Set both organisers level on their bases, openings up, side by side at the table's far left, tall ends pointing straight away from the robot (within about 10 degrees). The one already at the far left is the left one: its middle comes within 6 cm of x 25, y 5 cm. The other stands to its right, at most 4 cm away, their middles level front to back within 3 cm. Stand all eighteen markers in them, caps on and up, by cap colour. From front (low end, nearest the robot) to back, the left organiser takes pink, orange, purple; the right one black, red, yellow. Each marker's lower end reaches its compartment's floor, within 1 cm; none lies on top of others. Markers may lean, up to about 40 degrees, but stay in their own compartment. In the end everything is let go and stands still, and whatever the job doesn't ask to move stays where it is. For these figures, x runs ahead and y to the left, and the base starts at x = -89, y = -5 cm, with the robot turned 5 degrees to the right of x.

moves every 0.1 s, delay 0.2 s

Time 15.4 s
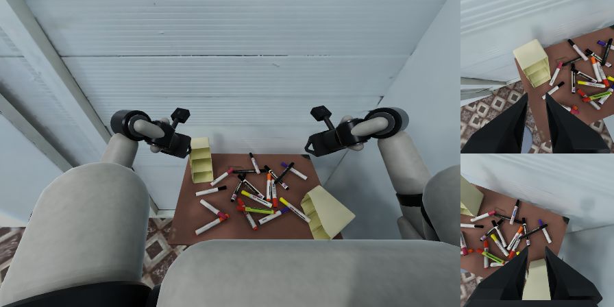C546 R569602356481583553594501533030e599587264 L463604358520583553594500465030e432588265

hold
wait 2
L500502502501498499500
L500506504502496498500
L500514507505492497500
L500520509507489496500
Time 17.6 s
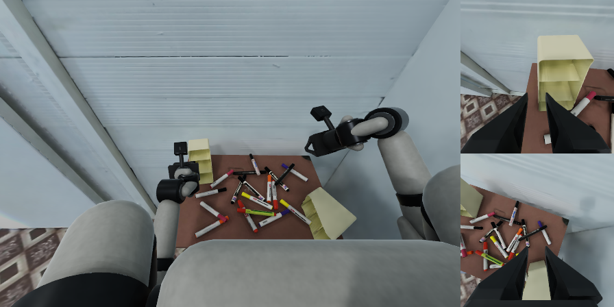C546 R568606358480583553594501534030e598591267 L457635363489555583599500513030e462612242

L500505501501499500500e521503498
L500505503502498500500e527503499
L502506501
L501503500
Le506499500
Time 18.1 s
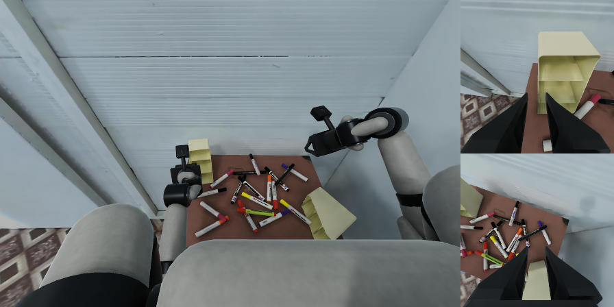C546 R568606358480583553594501534030e598591267 L457638364486553584599500516030e468614241

hold
hold
hold
hold
L500506507
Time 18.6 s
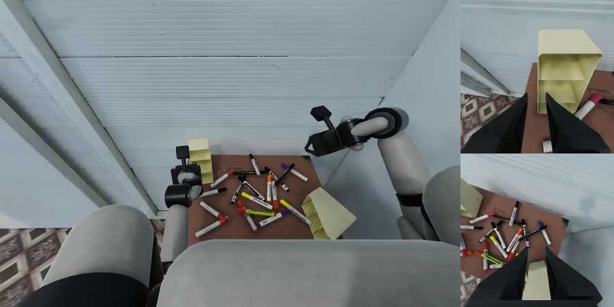C546 R568606358480583553594501534030e598591267 L457638364486553584599500516030e470614241

L499512514
L498512518500501501500
L497503520e511499517
L497500514e514499512
L500500509
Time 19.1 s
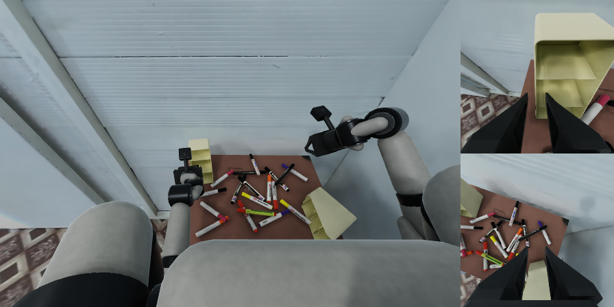C546 R568606358480583553594501534030e598591267 L456644369487554583599501514030e470614244

L500498505501500500470
L499497503501500500470
L498496502501500500486
L498496502
L499496502
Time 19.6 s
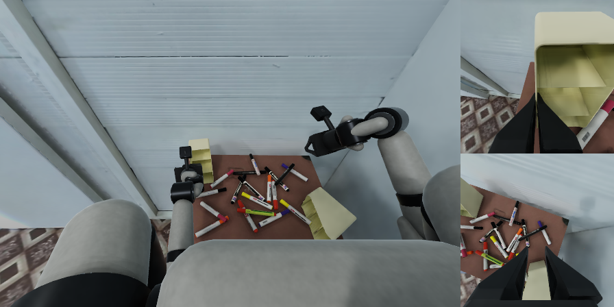C546 R568606358480583553594501534030e598591267 L457645371488554584599500514002e473614247

L499496502
L499493502
L499490502
L500485501500501501499
L500476502500502502499e504499502
L501471503501506506499e495498502
L502471503501508508499
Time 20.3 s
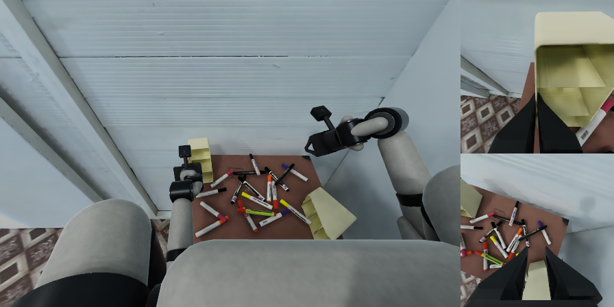C546 R568606358480583553594501534030e598591267 L456641370488555583599502513002e471613247

L502475502499512512499
L502477502499514514499
L502478502499515515499
L503480502499515515499
L503481503499515515499
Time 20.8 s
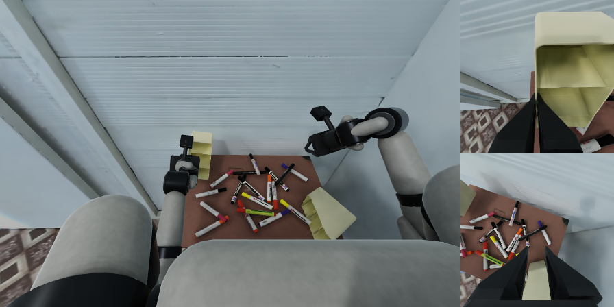C546 R568606358480583553594501534030e598591267 L457630371495554584598520493002e460611248

L503482503499514515499
L503483503499514515499
L503484503499515515499
L503486504499515515499
L503486504500515515499
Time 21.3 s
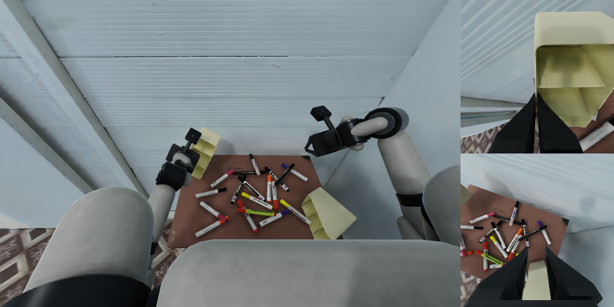C546 R568606358480583553594501534030e598591267 L458623373503557582583545466002e440602251

L504486504500515515499e465470512
L504488504499515515499e467467514
L504489505499515515499
L503492505499514515499
L501494505499514516499
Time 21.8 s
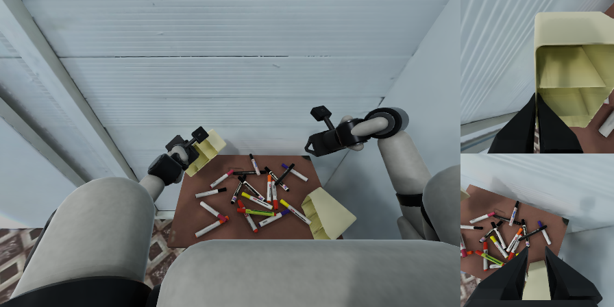C546 R568606358480583553594501534030e598591267 L462618375510559580560561448002e427591256

L501494505499514515499
L502493506500514515499
L502495506500514515499
L502497505499514515499e489471514
L501497506499514515499e491472514
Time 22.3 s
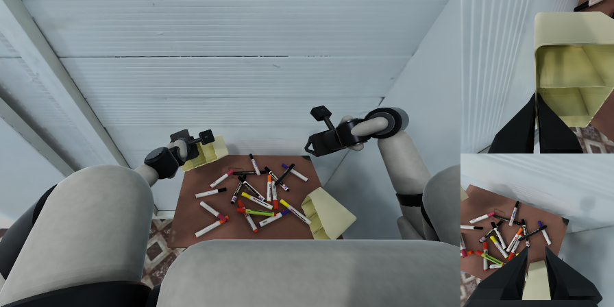C546 R568606358480583553594501534030e598591267 L464617377515564576527571435002e419578262

L501495507500514515499
L500496507500514515499
L502499506499514515499
L502501505499513515499
L503499506500513514499
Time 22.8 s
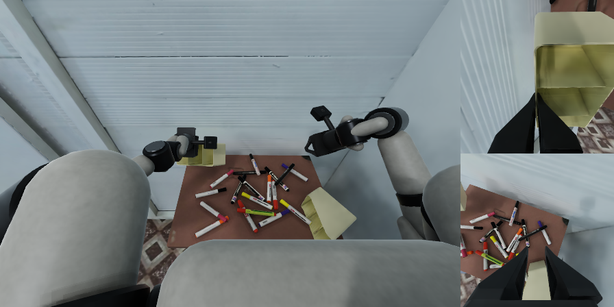C546 R568606358480583553594501534030e598591267 L466618379516570569491571430002e416569268

L504500506499514514499
L504501506499514514499
L504501506500514514499
L504503506499514514499
L504504505499514514499
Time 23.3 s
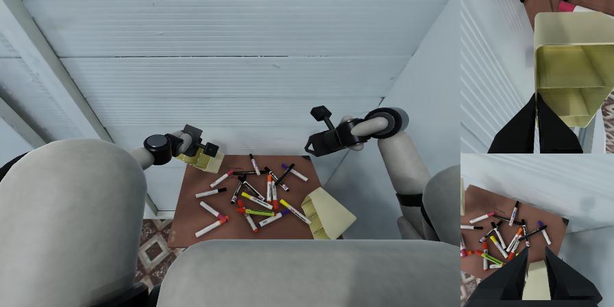C546 R568606358480583553594501534030e598591267 L468621381514576563452561437002e418564273

L504503505499514513499
L504504505499514513499
L503505505500514514499
L504505505500514514499
L504506504499514514499
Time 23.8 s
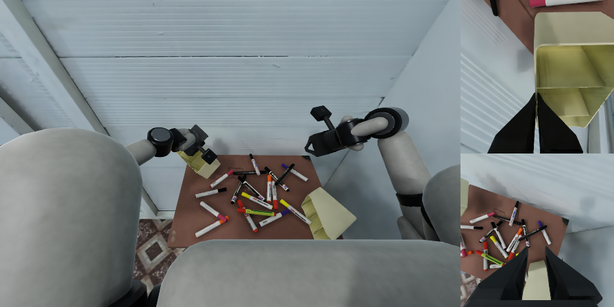C546 R568606358480583553594501534030e598591267 L469626382510581558424544452002e420562278

L504506504499514514499
L504506504499514514499
L503507504499514513499
L503506504499513512499
L503505503500511511499
